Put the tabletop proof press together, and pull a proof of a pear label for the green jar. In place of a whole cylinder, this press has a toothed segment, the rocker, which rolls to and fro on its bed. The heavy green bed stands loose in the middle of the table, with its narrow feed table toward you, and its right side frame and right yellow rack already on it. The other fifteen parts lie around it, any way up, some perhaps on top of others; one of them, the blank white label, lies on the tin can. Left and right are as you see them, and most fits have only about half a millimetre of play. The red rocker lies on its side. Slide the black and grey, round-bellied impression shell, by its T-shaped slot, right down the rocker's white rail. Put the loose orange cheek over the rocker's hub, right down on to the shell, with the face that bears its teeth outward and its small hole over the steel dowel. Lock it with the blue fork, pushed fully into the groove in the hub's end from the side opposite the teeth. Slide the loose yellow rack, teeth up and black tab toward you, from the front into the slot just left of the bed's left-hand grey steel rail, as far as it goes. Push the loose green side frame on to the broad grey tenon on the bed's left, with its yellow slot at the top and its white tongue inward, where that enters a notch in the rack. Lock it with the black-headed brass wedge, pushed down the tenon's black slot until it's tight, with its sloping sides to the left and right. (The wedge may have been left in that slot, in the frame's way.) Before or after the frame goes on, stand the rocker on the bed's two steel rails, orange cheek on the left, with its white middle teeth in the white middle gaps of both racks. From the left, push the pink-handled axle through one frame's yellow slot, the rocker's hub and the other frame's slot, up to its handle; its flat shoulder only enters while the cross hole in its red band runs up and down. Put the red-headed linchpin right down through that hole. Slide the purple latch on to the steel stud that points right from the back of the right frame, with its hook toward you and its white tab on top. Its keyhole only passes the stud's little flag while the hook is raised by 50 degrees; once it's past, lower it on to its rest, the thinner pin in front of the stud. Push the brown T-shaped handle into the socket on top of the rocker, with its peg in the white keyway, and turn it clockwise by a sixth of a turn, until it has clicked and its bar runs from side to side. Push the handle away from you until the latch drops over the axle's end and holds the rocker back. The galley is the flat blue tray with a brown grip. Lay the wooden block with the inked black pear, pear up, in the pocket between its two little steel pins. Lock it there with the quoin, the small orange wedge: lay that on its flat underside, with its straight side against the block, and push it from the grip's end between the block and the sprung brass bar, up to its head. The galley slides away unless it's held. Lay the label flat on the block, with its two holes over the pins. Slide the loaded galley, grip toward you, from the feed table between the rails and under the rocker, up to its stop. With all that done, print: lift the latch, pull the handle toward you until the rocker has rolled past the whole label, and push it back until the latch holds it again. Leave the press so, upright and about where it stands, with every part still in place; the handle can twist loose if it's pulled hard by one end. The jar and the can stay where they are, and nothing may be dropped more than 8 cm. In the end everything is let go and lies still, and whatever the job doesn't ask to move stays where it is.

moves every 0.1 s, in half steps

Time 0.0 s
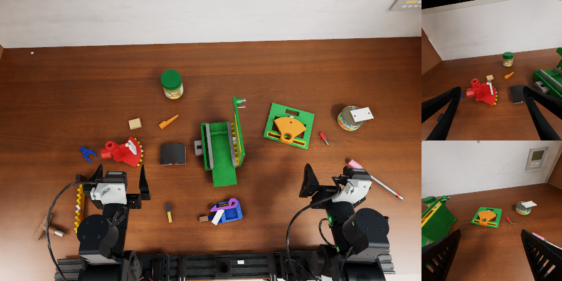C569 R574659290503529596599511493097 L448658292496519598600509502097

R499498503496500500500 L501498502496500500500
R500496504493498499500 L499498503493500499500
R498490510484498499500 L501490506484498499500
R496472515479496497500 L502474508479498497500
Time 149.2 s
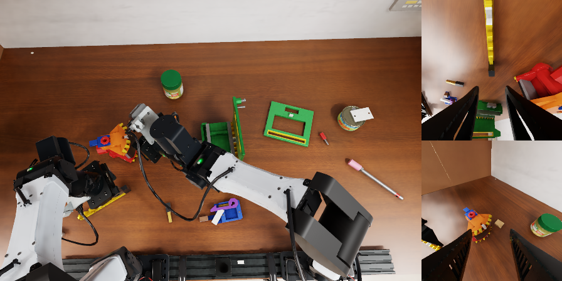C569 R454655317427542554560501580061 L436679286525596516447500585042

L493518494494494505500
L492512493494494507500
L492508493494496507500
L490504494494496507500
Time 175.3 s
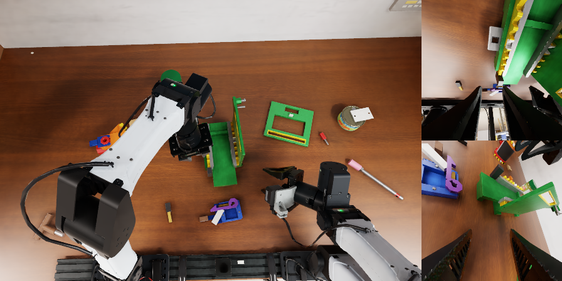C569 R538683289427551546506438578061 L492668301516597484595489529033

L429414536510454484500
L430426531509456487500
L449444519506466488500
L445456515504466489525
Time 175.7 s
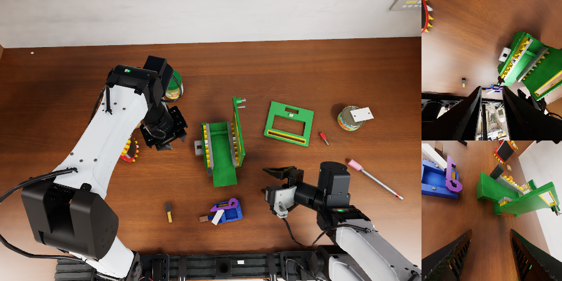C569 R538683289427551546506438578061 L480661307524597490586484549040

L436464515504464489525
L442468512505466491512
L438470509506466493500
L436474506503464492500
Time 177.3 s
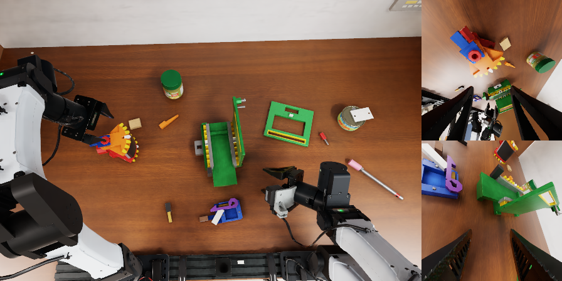C569 R538683289427551546506438578061 L433657319536592513527477594058

L451506508493468490500
L454518497488466488500
L455524493484464485500
L447538485481458483500
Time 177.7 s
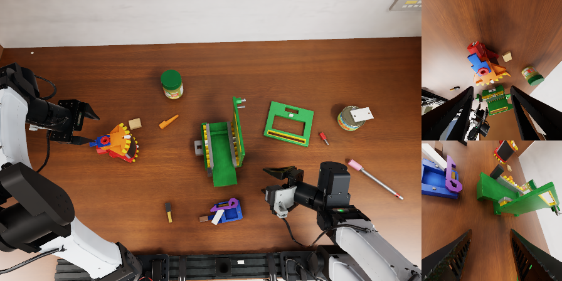C569 R538683289427551546506438578061 L423662319539591514508482598058

L446548479477458480500
L470532483483470484500
L480536485484474485500
L487536486485476487500
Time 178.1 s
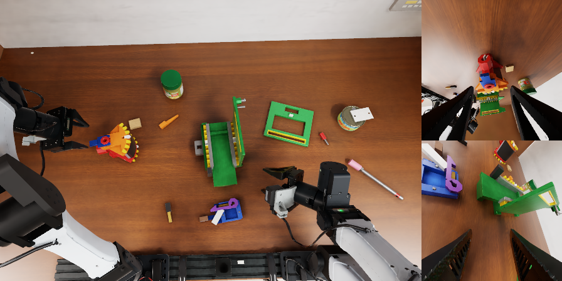C569 R538683289427551546506438578061 L415667317543590513491490599058

L488542484482476486500
L495536485485482487500
L502534486488486488500
L506532488491488491500
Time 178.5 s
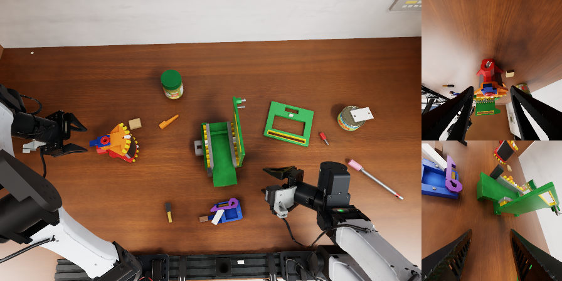C569 R538683289427551546506438578061 L413672317545588513483494598058

L507534488489488492500
L508532485489488490500
L507528486489490492500
L510528489492492493500
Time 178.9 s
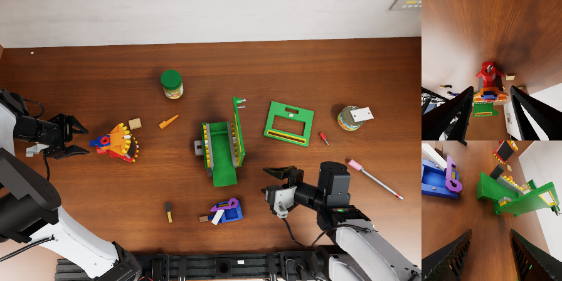C569 R538683289427551546506438578061 L413675316546588513480496598058

L513528490492494493500
L517528490492494493500
L515522490493494494500
L515516489493496494500
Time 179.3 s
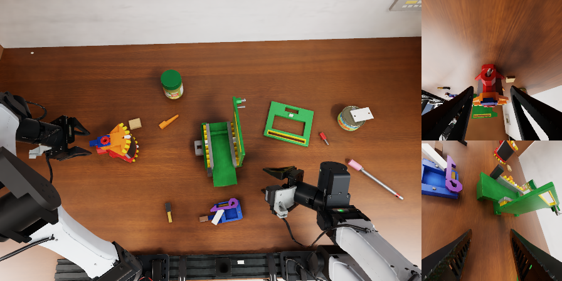C569 R538683289427551546506438578061 L413677316546588513478497597058

L513512490493496494500
L514510491493498494500
L514510491493498494500
L514510491493498494500
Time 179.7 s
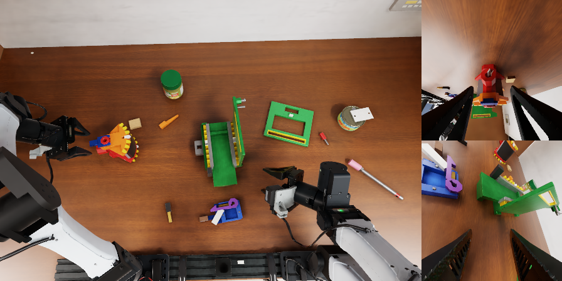C569 R538683289427551546506438578061 L413677316546588513477498597058

L512510492496498495500
L508508494
L505502497
hold
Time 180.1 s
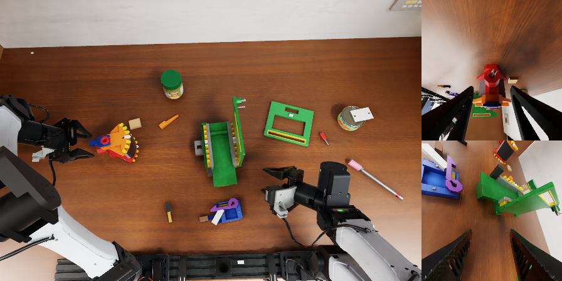C569 R538683289427551546506438578061 L414679315548587511476500597058

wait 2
L507514501
L512526503
L513522500
L517518503
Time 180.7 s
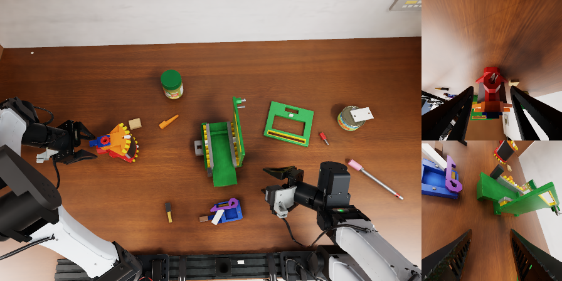C569 R538683289427551546506438578061 L415682315548587512476500597058

L517518503
L517520503
L516518501
L512514501
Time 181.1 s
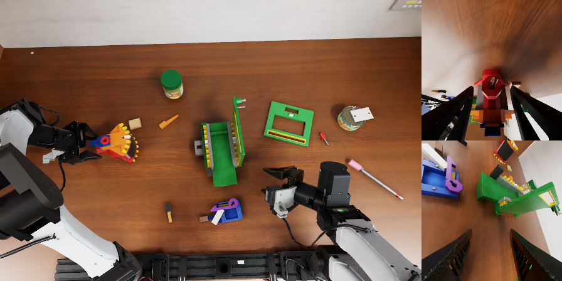C569 R538683289427551546506438578061 L417685316547587512476500597058

L512514501
L510514502
L512514501
L509510500
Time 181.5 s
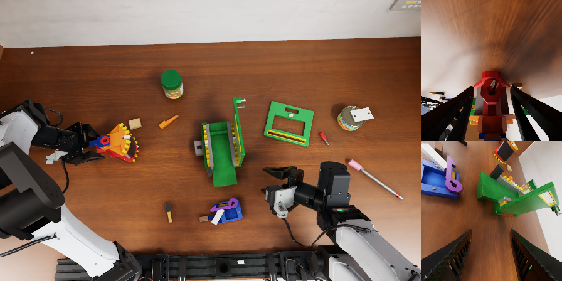C569 R538683289427551546506438578061 L418687316547587512476500597058

L506506499
L504504500
L504504500
L503502501
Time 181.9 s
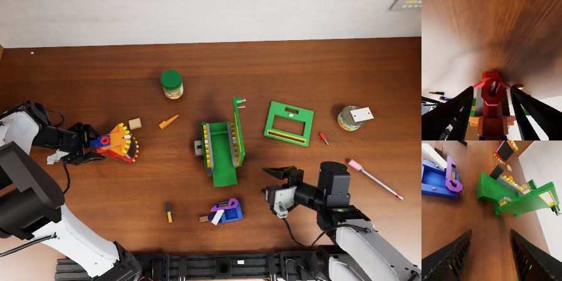C569 R538683289427551546506438578061 L419688316548587512476500597058

L503502501
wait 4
L500500500500500500460
L500500500500500500460
L500500500500500500463
